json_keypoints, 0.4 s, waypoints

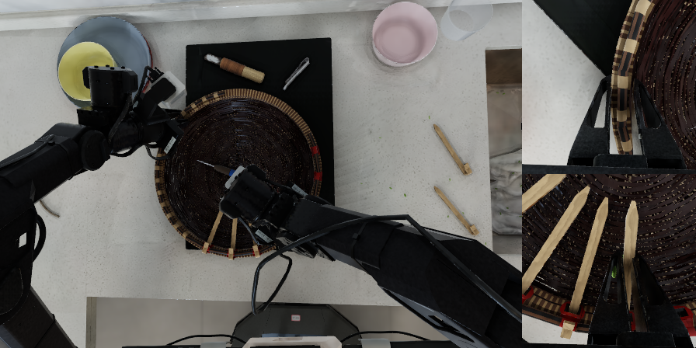R 277 13 48, 15 17 -97, 74 -68 0, 7. L 455 185 47, 31 -35 -88, -74 -67 0, 14. Camera 297 -26 706, 6 9 -99, -6 -99 -10
{"right": {"points": [258.3, -7.0, 164.8, 266.8, 22.0, 47.9, 286.8, 3.6, 47.9]}, "left": {"points": [417.7, 226.5, 153.5, 442.7, 173.4, 47.5, 467.9, 196.1, 47.5]}}

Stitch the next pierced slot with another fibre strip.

{"right": {"points": [262.7, -2.4, 166.2, 269.7, 32.8, 50.1, 297.3, 6.9, 50.1]}, "left": {"points": [415.8, 222.9, 152.7, 444.8, 174.3, 46.5, 459.8, 187.6, 46.4]}}
